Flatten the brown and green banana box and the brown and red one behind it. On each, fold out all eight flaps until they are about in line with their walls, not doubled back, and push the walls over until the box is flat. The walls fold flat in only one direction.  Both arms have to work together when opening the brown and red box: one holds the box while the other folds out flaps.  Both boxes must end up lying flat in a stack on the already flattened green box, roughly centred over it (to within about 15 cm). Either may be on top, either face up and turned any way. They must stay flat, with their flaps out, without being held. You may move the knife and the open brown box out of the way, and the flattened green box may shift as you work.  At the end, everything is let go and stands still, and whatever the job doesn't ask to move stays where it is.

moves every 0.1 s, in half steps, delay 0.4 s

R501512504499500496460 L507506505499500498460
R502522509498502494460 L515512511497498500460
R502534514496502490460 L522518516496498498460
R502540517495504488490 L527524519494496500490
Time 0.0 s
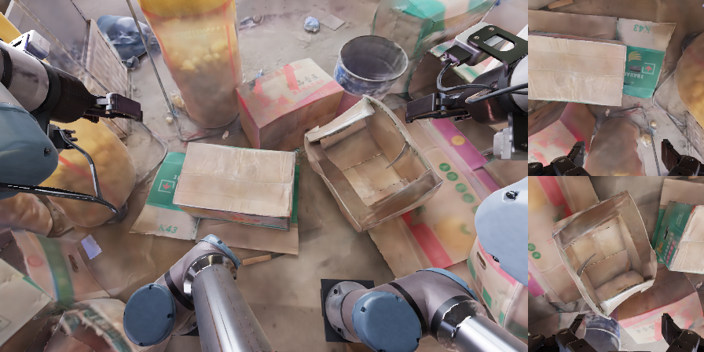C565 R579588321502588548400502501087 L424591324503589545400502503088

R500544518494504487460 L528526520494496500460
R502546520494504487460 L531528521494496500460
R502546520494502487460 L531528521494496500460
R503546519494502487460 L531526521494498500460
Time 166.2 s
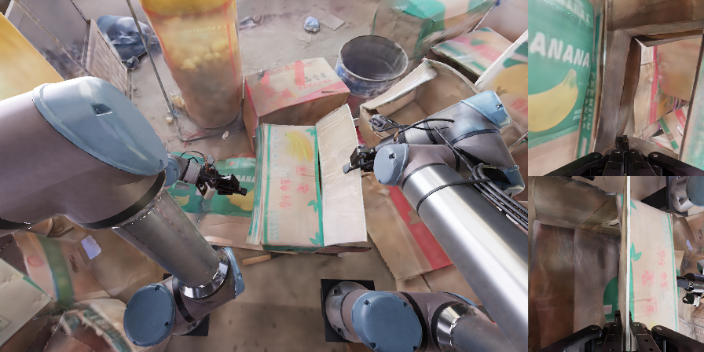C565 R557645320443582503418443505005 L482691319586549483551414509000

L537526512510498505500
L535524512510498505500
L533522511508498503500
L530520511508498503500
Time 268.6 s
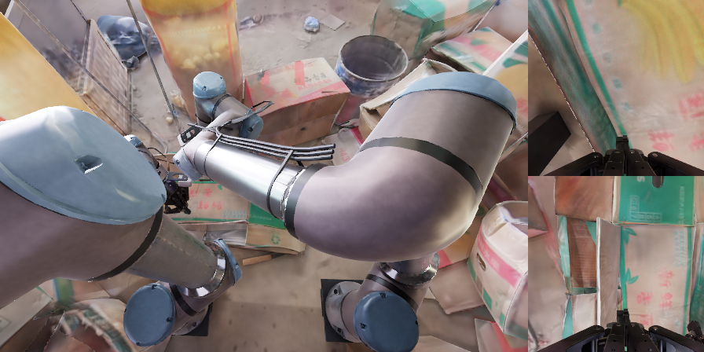C565 R451673344480598491494490401000 L427697302531589465536523591000

R534506484509502511500 L499522477
R526518488507500508500 L496516469
R521530490505500506500 L497512460
R516538491504500505500 L496508456
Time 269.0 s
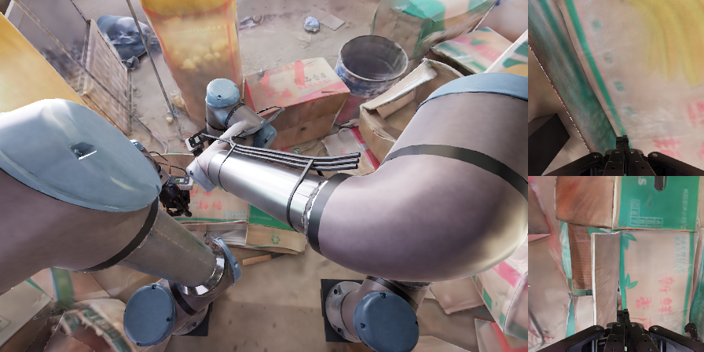C565 R457672342475597497494495400000 L427701300531589465536523591000

R515540492 L496506453
R515544492504500505500 L498504452
R515546492 L498504452
R511546501 L497512457
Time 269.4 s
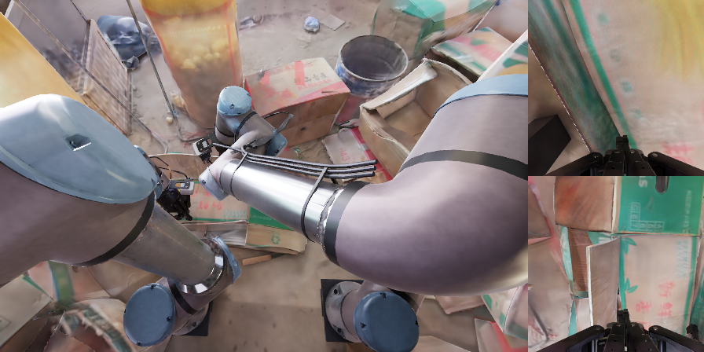C565 R460674341471596500494498400000 L427703296531588465536523591000

R508544506 L497522463
R505544514 L496530469
R502542517 L496536471
R502542520 L498540473
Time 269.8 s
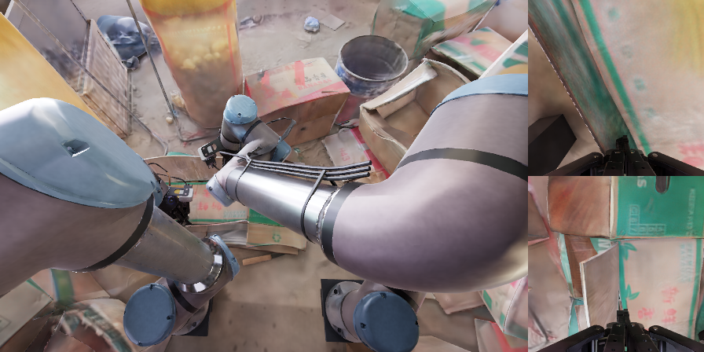C565 R461679340470595501494499400000 L427704290531589465536523591000

R500542521 L498540473
R498540523 L498542473
R497532518 L499532477
R498528525 L498512489
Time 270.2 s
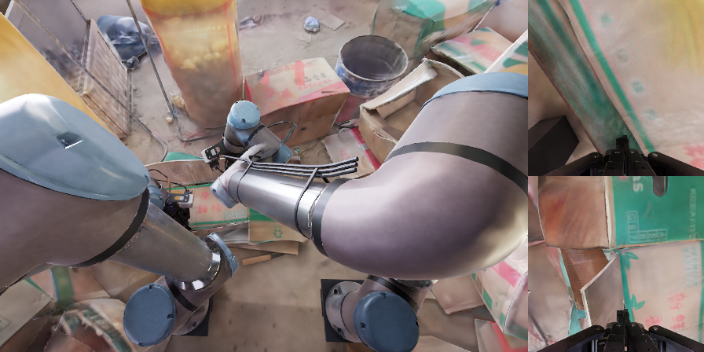C565 R462684342470595502494500400000 L427707287531589465536523591000

R498524531 L499492498
R499522538 L500476506
R499522541 L499466511
R499522544 L499460517
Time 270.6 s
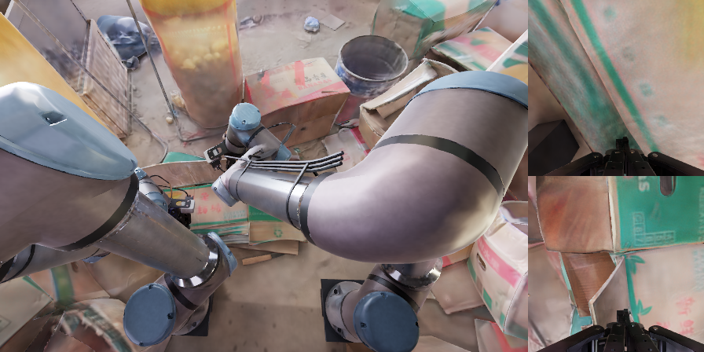C565 R463688344470595502494500400000 L427712284531589465536523591000

R500522545 L499458520
R500522545 L499458520
R500522545 L499458520
R499526541 L499458520
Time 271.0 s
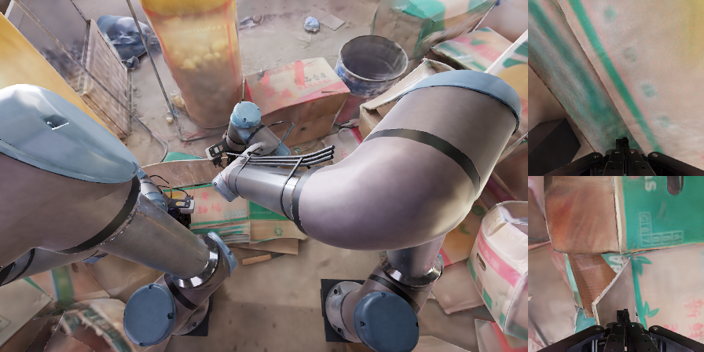C565 R463690349469595502494500400000 L427709284531588465536523590000

R499530538 L497458521
R499536535 L497458521
R498538534 L494458521
R498540534 L494458521503500500500
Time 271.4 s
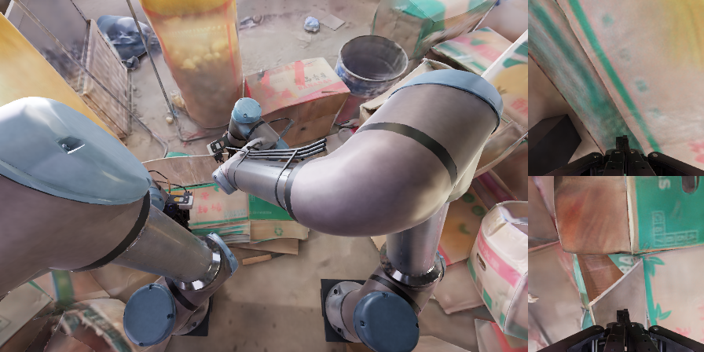C565 R463692354469595502494500400000 L427704287531588465536523590000

R498542534 L494456521
R499542533 L494456521504502502500
R498540531 L496458520
R498542525 L494458521505502503500
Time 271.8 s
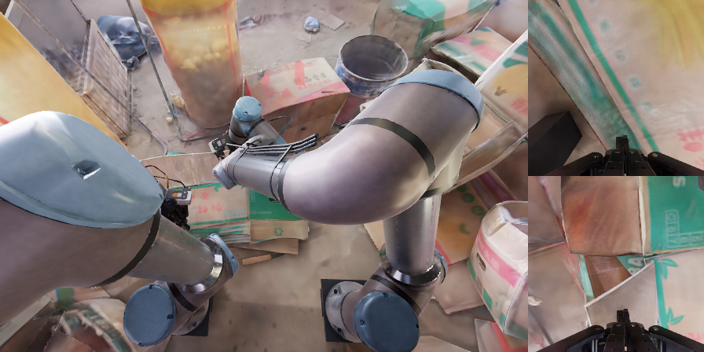C565 R463696358470595502494500400000 L427700289531589465536523590000

R498546523 L491460524508502503500
R497548518 L490460525510502505500
R498550515 L490460525511502504500
R498552515 L487460525511502504500
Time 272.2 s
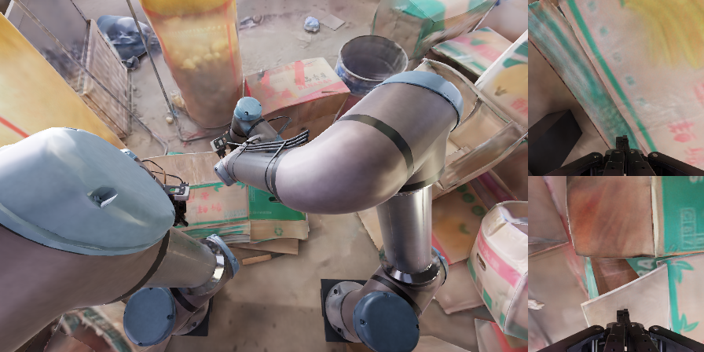C565 R463700362470595502494500400000 L427695291530589466536522591000

R498552513 L487460525511504504500
R498552513 L487460525512504505500
R498550513 L487460525512504505500
R497528505 L487460525512504505500
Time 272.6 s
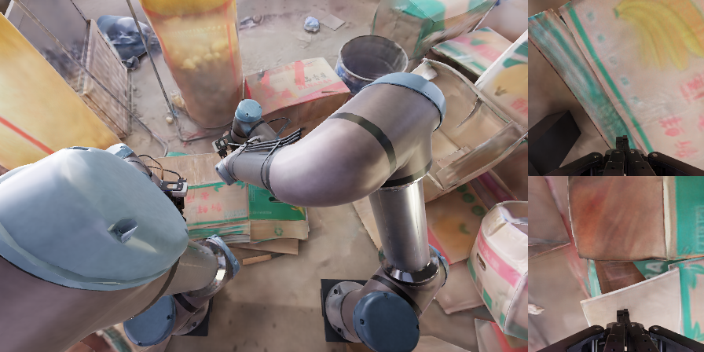C565 R463706364470595502494500400000 L426690294529591469536519591000

R497506497 L487460525512502505500
R496486490 L487460525511502504500
R497472484 L487460525511502504500
R497462481 L487458525512504505500
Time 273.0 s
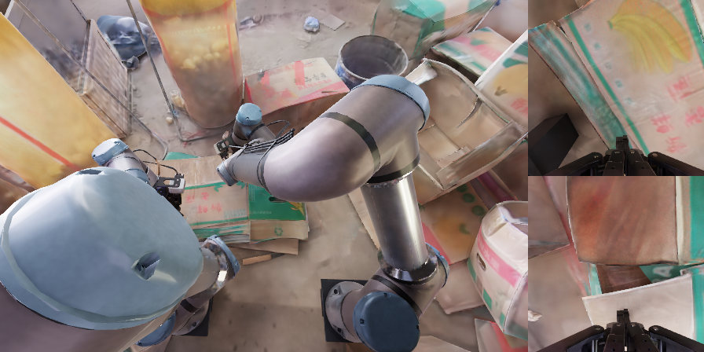C565 R463711366470595502494500400000 L424686297527593473537515591000

R497458479 L486458526514504504500
R497456479 L486458526514504504500
R496460480 L487462525511502504500
R500460482 L487462525511502504500
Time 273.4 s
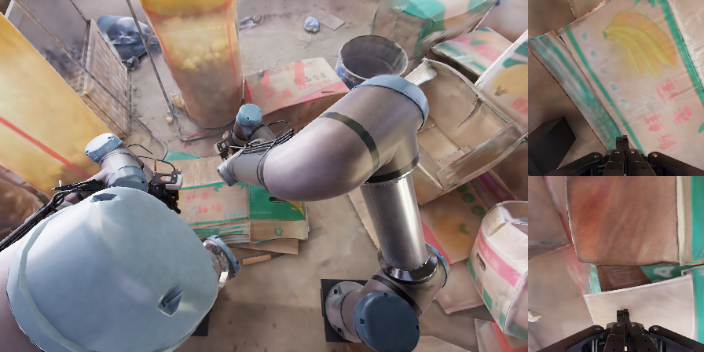C565 R463709365469595502494500400000 L423682299525594477538512592000

R505460482 L487462525511502504500
R510460484500502500500 L487460525512504505500
R512458484 L486458526512504505500
R512458484 L486458526512504505500
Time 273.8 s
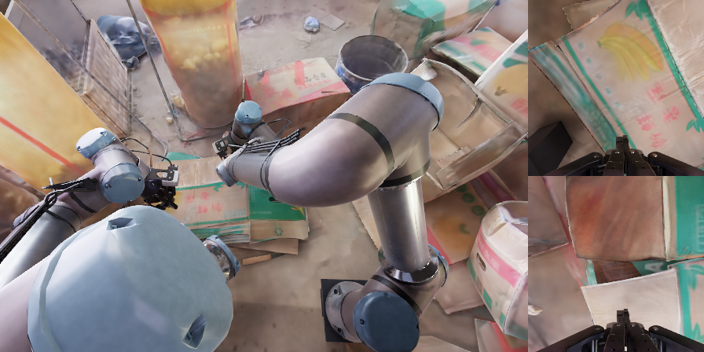C565 R463704363469595502494500400000 L422677302523596482539508592000

R514458485 L486456526512504505500
R515458484 L486456526512502505500
R512464487499502498500 L487462522511502504500
R518466490 L487464522511502504500
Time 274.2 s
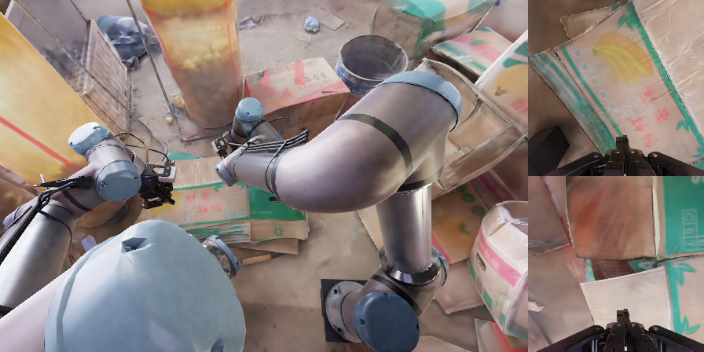C565 R464699361469595502493500400000 L420673305522597486540504591000

R523470493499504498500 L487464522511502504500
R530470495 L486462523511504504500
R536470498500506500500 L486460523512504505500
R537470500 L486458523512504505500
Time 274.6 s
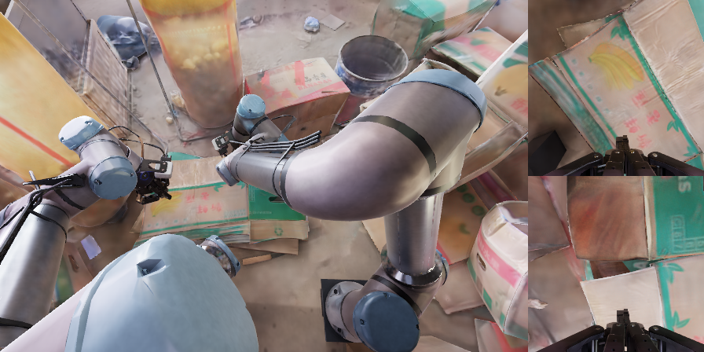C565 R466694359469595502492500400000 L419668308520598491541500591000

R538470498500506500500 L487458525512504505500
R538470498500506500500 L487458525512502505500
R534472499 L487462522511502504500
R534474499499506498500 L486460523511502504500
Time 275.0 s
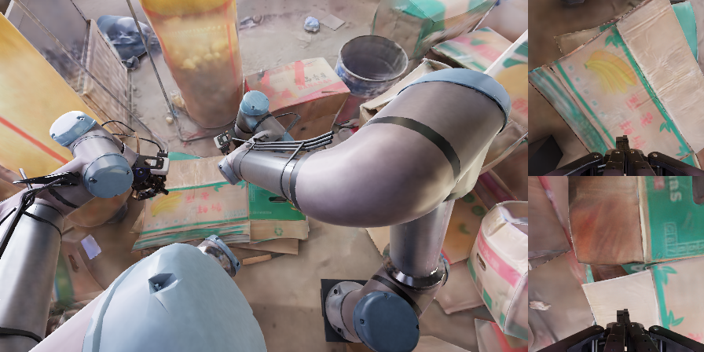C565 R469690359470595503491500400000 L417664311518598495543497590000

R534474499 L486460523511502504500
R537472500499506498500 L487460525511502504500
R537472500 L487458525512504505500
R538470498500506500500 L487458525512504505500
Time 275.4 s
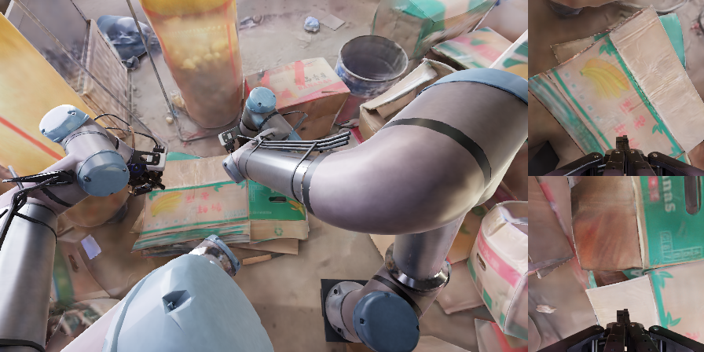C565 R474686359469595504488500401000 L416660314517599499544493590000

R538470498 L487458525514504504500
R538470498500506500500 L486458526514504504500
R534474499 L486460523511502504500
R534474499499506498500 L486460523511502504500
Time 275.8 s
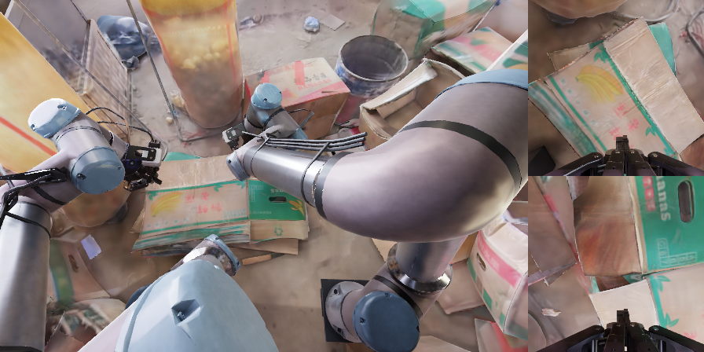C565 R478683359470595504486500401000 L415655316515599504545490589000

R535474501 L486460523512502505500
R537472500499506498500 L486460523512502505500
R537472500 L486458523512504505500
R538470498498506501500 L487458525512504505500
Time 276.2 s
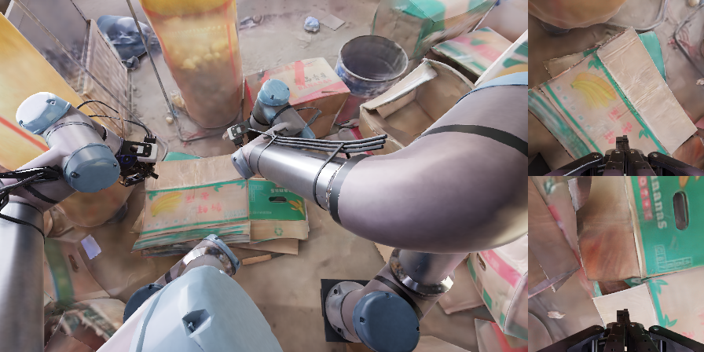C565 R482679359470595505484500401000 L413651319514599509546486588000

R540470500 L487456525512504505500
R540470500498506501500 L487456525512504505500
R534474499 L487460522511502504500
R534474499 L489470518508502503500
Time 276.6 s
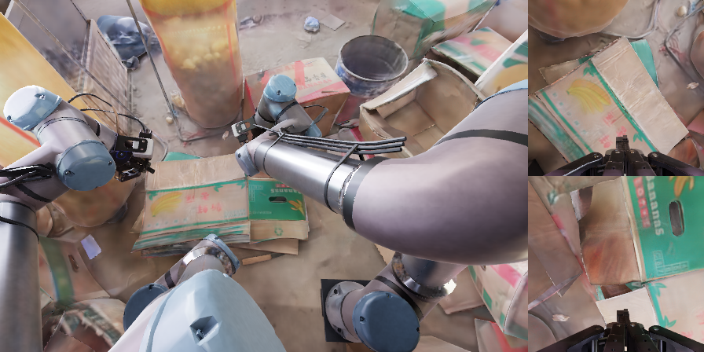C565 R487675359470595505481500402000 L412646322512598513547483586000

R534474499499504498500 L492480512505500503500
R536472498 L495486507
R537472500499506498500 L495492504
R538470498 L497494503
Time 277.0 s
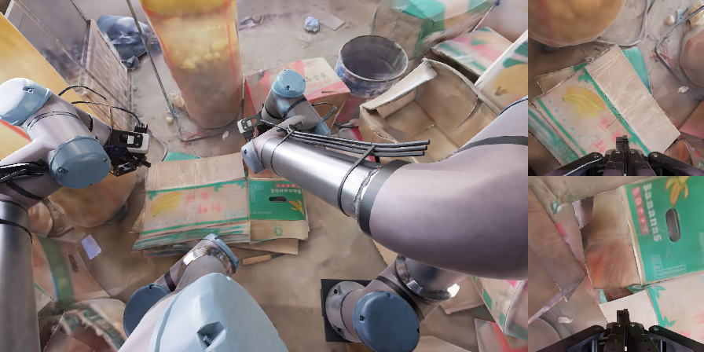C565 R491672359470595506479499402000 L411642325511598517549479585000

R538470498 L498494501
R538470498500506500500 L498496501
R534474499
R534474499500506500500
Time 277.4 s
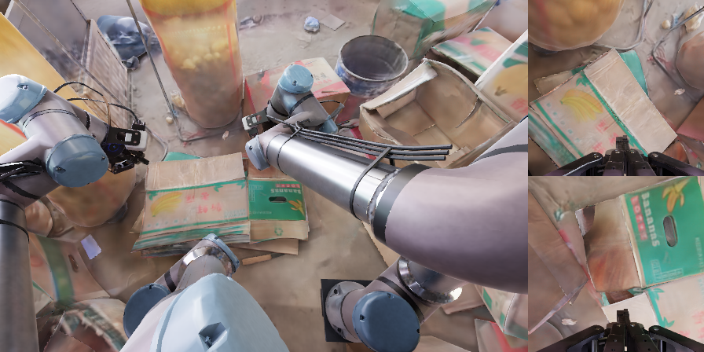C565 R496668359470595506477499403000 L410641326511598519549479585000

R535474501
R537472500499506498500
R537472500
R537472500499506498500
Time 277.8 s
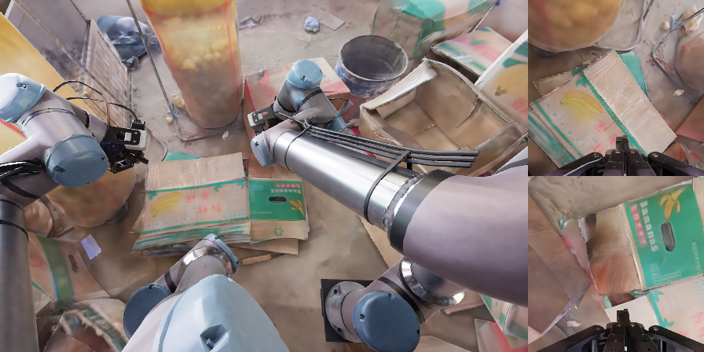C565 R500665359470595507475499403000 L410640326510598519549479585000

R538470501
R538468501500506500500
R534470502
R534470502
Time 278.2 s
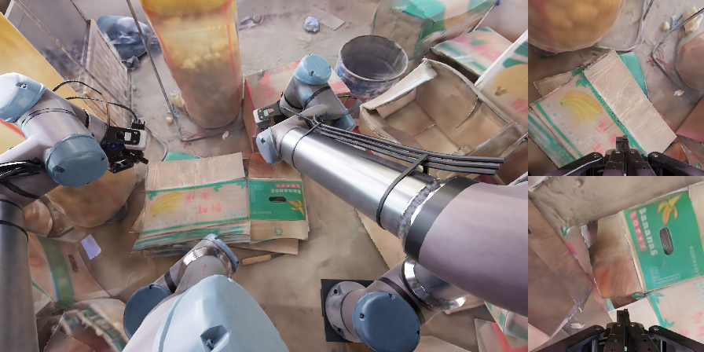C565 R505661359471595507472499404000 L410640326510598519549479585000

R534470502498504501500
R534470502498504501500
R535468501498506501500
R535468501
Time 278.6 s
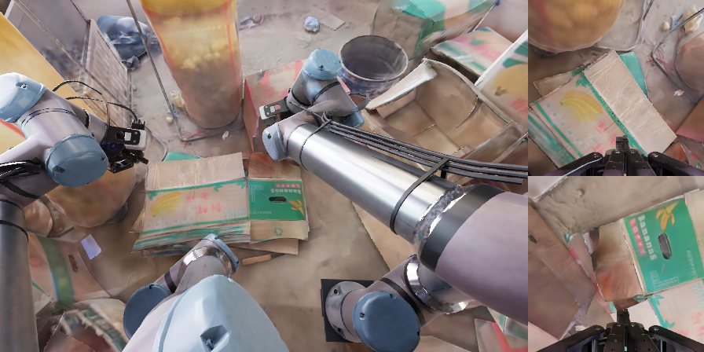C565 R509658359471595508470499405000 L410640326510598519549479585000

R535468501500506500500
R537468502
R533470501500504500500
R534470502500504500500
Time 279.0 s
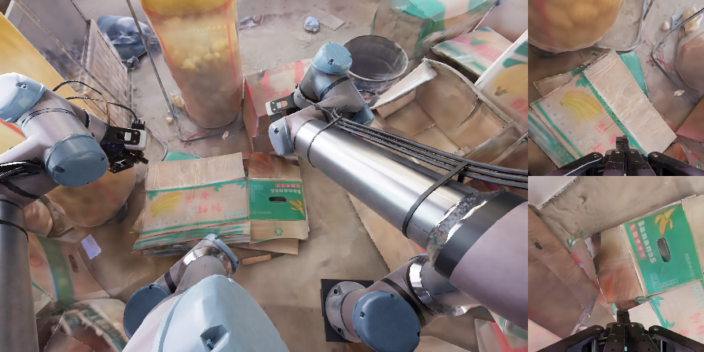C565 R514654359471595508468499405000 L410640326510598519549479585000

R534470502500506500500
R534468502
R534468502500506500500
R537468502
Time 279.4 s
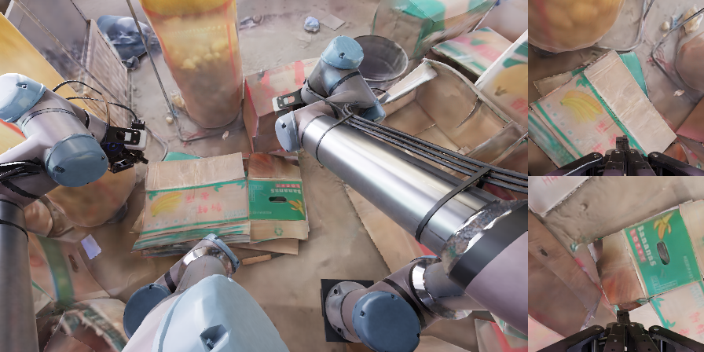C565 R518651359471595509466499406000 L410640326510598519549479585000

R537468502499506498500
R537468502
R533470501
R531472502500504500500
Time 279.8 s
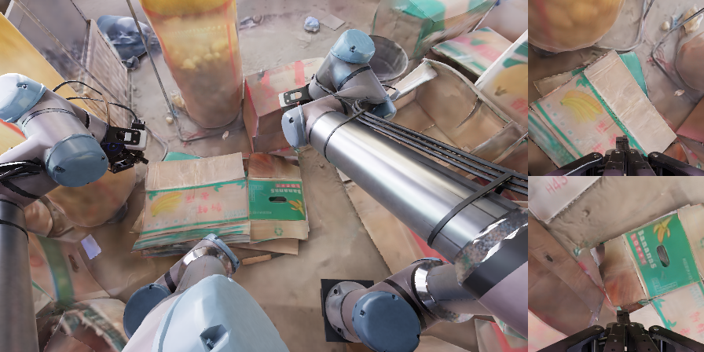C565 R522647360472595510464499407000 L410640326510598519549479585000

R528474502
R525476502498504501500
R524478503
R523478502
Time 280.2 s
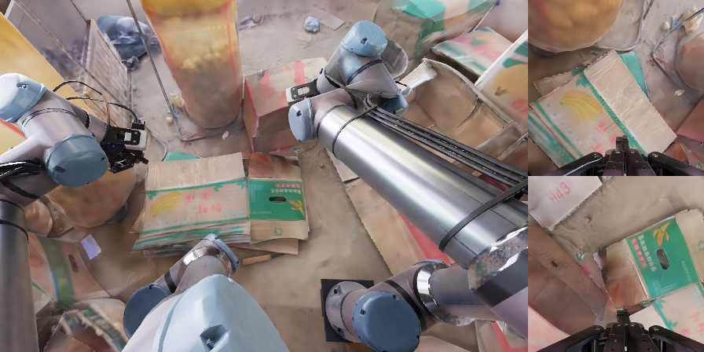C565 R527644360472596510462499408000 L410640326510598519549479585000

R520480501500504500500
R517482501
R514484501
R514486501
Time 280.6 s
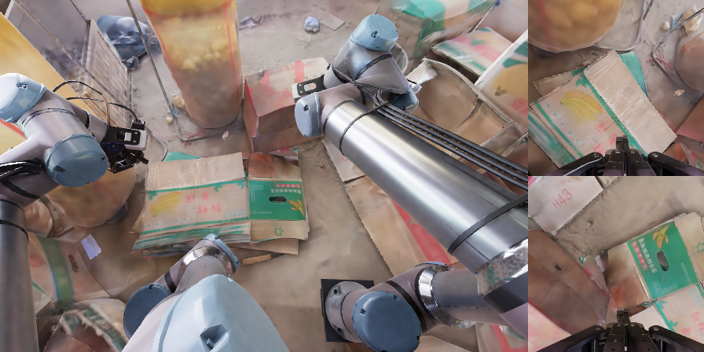C565 R530641360472595510460498408000 L410640326510598519549479585000

R513488502
R513488502
R510490502
R510490502500502500500
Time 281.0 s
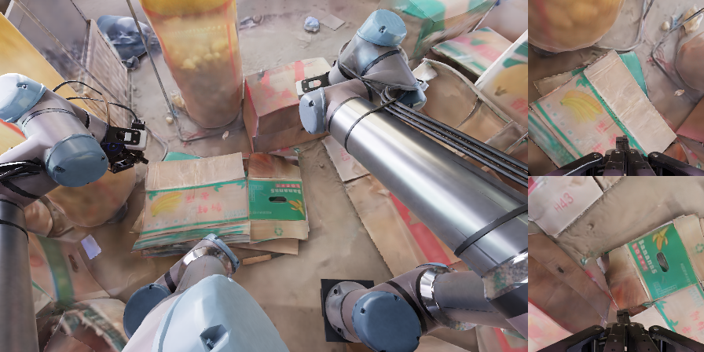C565 R532639360472595511459498409000 L410640326510598519549479585000

R507492502
R507492502
R507492502
R507492502
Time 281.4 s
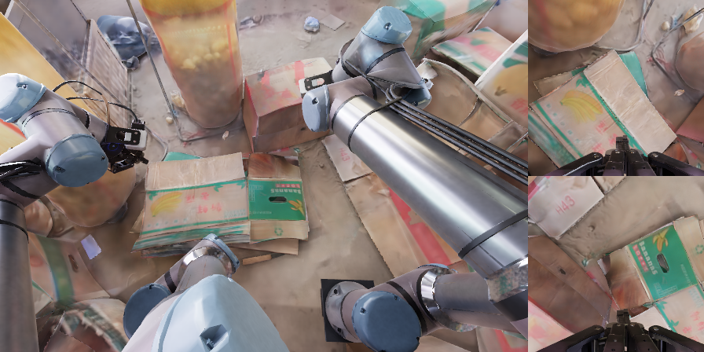C565 R534638360472596511459498409000 L410640326510598519549479585000

R504492502
R504494502
R504494502
R504494502
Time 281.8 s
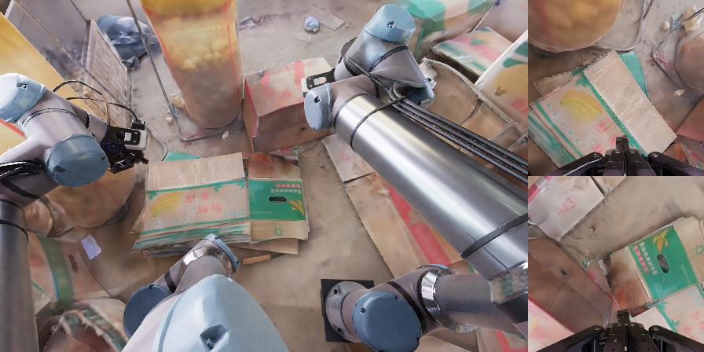C565 R535637360472595511458498409000 L410640326510598519549479585000

R504494502
R504492502498502501500
R504492502
R504494502
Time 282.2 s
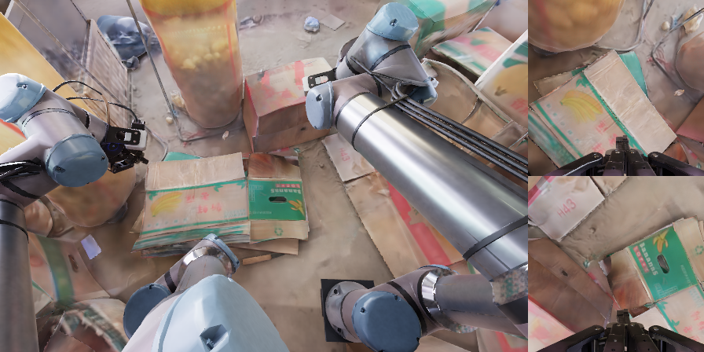C565 R536636360473596511458499409000 L410640326510598519549479585000

R503494500
R501496502
hold
hold
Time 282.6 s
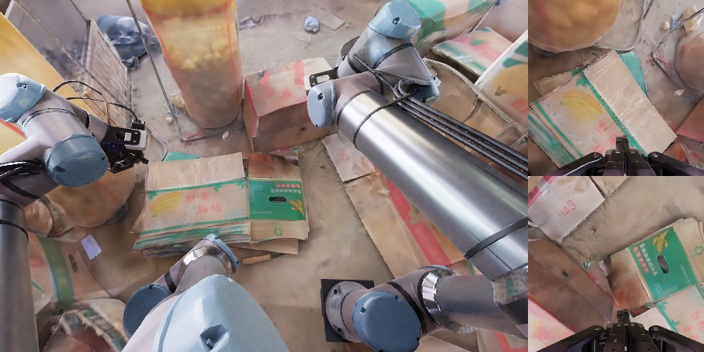C565 R536636360472595511457498410000 L410640326510598519549479585000

hold
hold
hold
hold
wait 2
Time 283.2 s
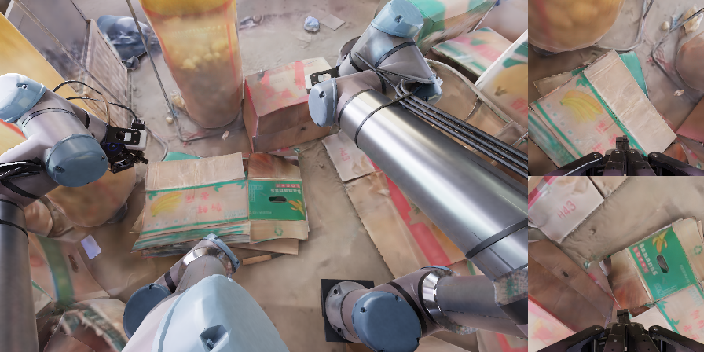C565 R537635360472595511457498410000 L410640326510598519549479585000

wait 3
R499504511502498499500 L507506508500502497500
R500508521503496497500 L513512515
R499510533505496496500 L520518523500502494500
R499510541506494495500 L525522529502502493500
R500512545506494495500 L529524530502502493500
R500512548508494493500 L530526532502504493500
R500512548508494493500 L530528532502504493500
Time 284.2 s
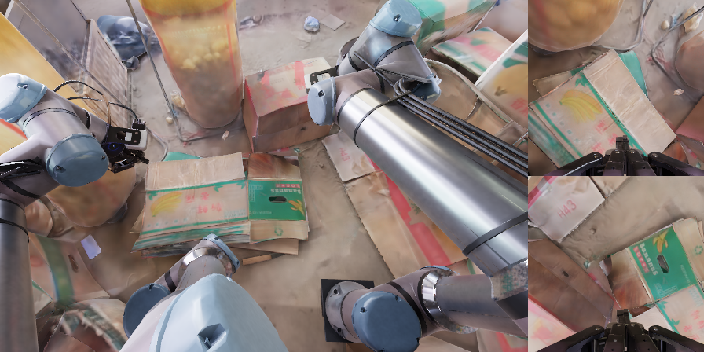C565 R537636361473596511458498409000 L411641327511598519549478584000

R500510540506494495500 L525522526500504494500
R500510540506494495500 L525522526500502494500
R499510541505494496500 L525524526500502494500
R500510543507494496500 L528524529500502494500
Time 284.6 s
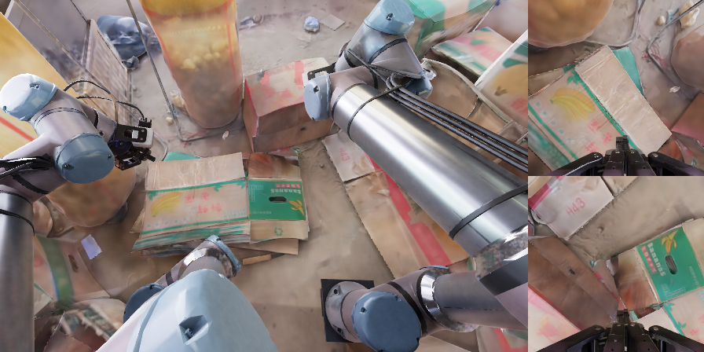C565 R537637367475596513460502408000 L414644330514597519549476584000

R500512545507494496500 L529526530502502493500
R501512547507494496500 L530528532502502493500
R501512547506494495500 L530528532502504493500
R500512548506494495500 L530528532502504493500
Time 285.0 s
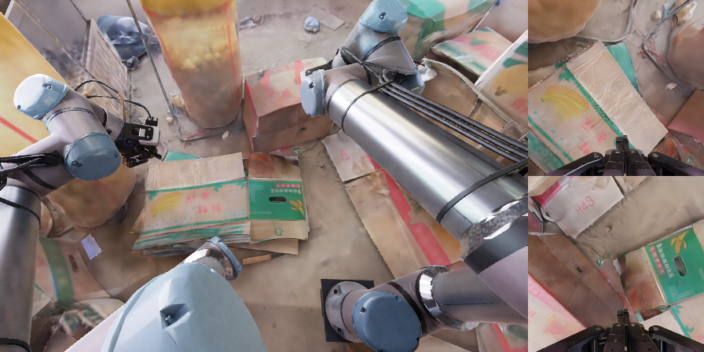C565 R536639371476596514463504407000 L417646333516597520550475583000

R500510540505496496500 L525524526500502494500
R500510540505496496500 L525524526500502494500
R502510541506494495500 L525524526500502494500
R501510544506494495500 L528524529500502494500
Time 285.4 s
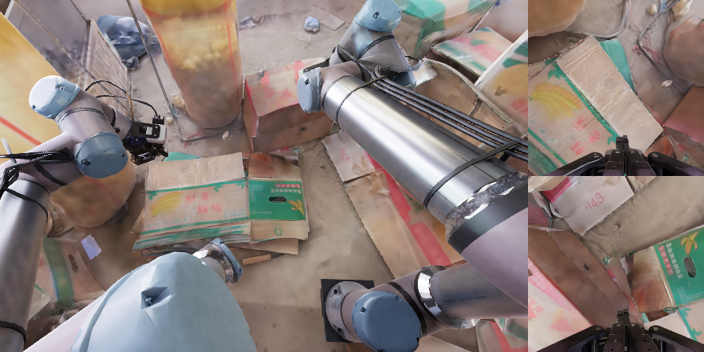C565 R536640377477596516465508407000 L420649337519596520550473582000

R501512547506494495500 L529526530500502494500
R501512547506494495500 L530526532499504493500
R500512548507494496500 L529526533502504493500
R501512550507494496500 L529526533502504493500
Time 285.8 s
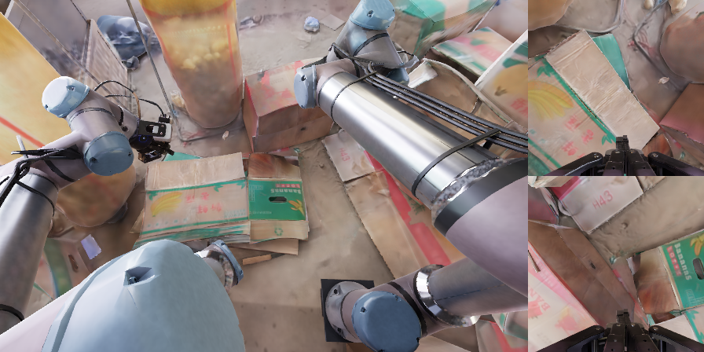C565 R536642382479596518467510406000 L423652340521596520550472582000

R500510540507496496500 L524520527500502494500
R502510541506496495500 L524520527500502494500
R502510541506494495500 L525520529500502494500
R501510544506494495500 L526522530500502494500
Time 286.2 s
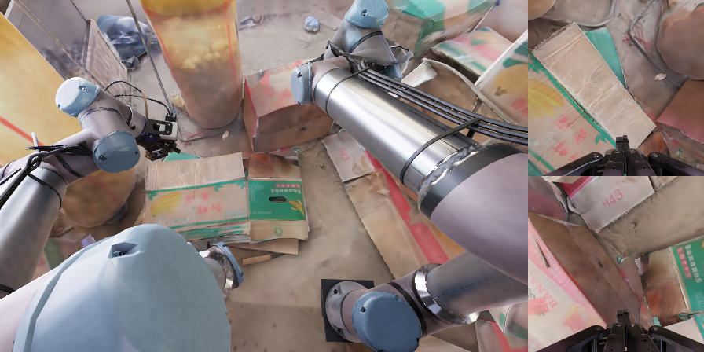C565 R536643387480596519470513405000 L427655344524595520551470581000

R500512545506494495500 L528524532502502493500
R501512547506494495500 L529526533502502493500
R501512547506494495500 L529526533502504493500
R502512548506494495500 L529526533502504493500
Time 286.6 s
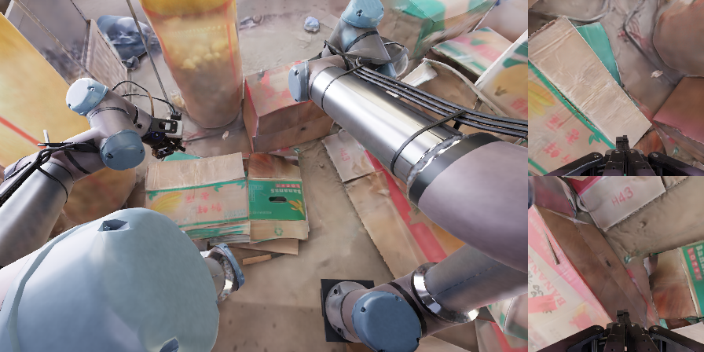C565 R536645392482596521473516405000 L430657347526594520551469580000

R502510538505494496500 L524522527500502494500
R502510541505494496500 L524522527500502494500
R502510541505494496500 L525522529500502494500
R501512544507494496500 L526522530500502494500
